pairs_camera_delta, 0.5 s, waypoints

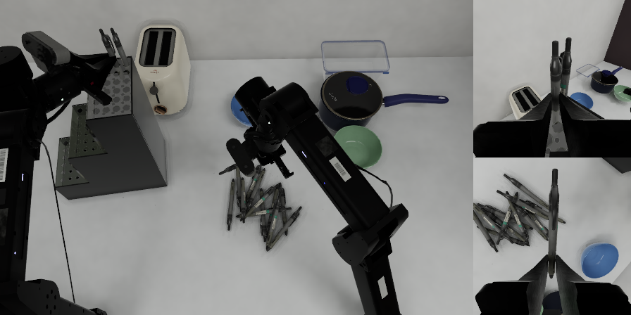R 53 -11 829, -11 30 95, -50 -84 20, 10. L -239 -184 694, 61 -58 54, 78 55 -30, 9. Camera 902, -1 -44 -90

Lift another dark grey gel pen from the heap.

R: position x=-1 y=-7 z=-27 rotation rx=+0.7 ry=-1.9 rz=+12.1 grip=-10 | L: position x=+0 y=+0 z=+0 rotation rx=-0.1 ry=+0.0 rz=+0.0 grip=+15
